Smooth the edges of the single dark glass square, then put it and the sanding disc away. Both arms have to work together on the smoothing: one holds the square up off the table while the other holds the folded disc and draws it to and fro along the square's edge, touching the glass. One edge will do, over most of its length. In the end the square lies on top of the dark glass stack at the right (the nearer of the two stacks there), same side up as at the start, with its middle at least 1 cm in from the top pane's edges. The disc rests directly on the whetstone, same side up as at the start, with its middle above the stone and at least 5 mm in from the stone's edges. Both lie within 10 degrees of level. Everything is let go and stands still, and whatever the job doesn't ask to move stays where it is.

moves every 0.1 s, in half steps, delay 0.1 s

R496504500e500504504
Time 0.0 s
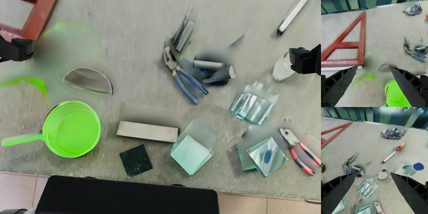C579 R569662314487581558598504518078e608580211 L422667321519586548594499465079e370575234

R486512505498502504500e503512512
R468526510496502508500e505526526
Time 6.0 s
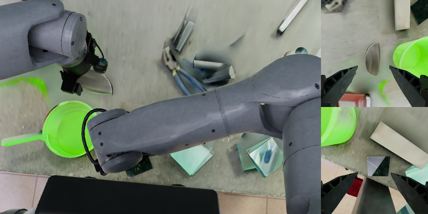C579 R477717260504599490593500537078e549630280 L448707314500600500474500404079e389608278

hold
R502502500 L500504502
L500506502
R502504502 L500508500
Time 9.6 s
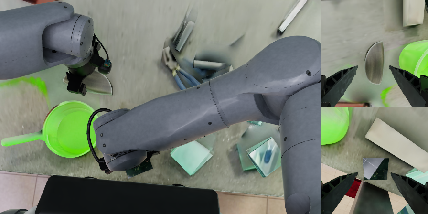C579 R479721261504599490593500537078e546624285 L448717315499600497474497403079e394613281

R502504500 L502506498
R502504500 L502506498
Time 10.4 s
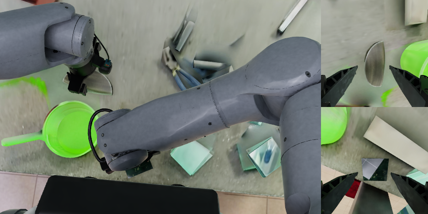C579 R479722261504599490593500537078e546624285 L448719316499600496474496403079e395614281

R502504500 L502510496
R502504500 L500508496
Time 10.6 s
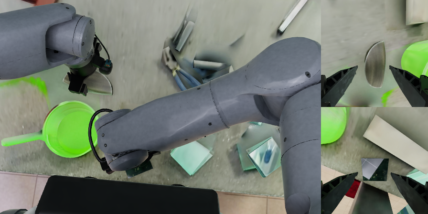C579 R479723261504599490593500537078e546624285 L448720316499600496474496403079e395615281

R502504500 L500508496
R500504500 L502508498
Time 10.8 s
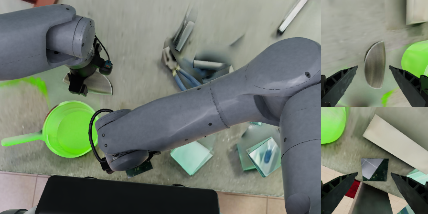C579 R479723261504599490593500537078e546624285 L448720315499600496474496403079e395615281

R500504500 L502508498
R500506500 L502508498
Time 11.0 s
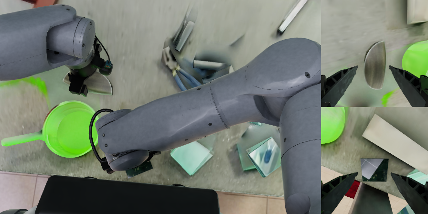C579 R479723261504599490593500537078e546625285 L448721316499600496474496403079e395615281

L500508496
L502508496
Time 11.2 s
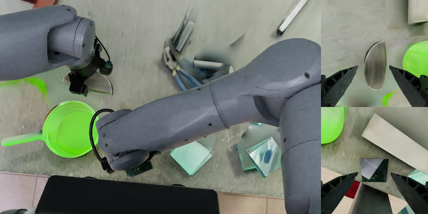C579 R479724261504599490593500537078e546625285 L448722316499600496474496403079e396616281

R500502498 L502508498
R500504498 L502508498
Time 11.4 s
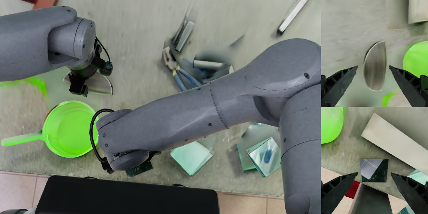C579 R480724261504599490593500537078e546625284 L448722316499600496474496403079e396616281

R500504500 L500510496
R498504500 L500508496
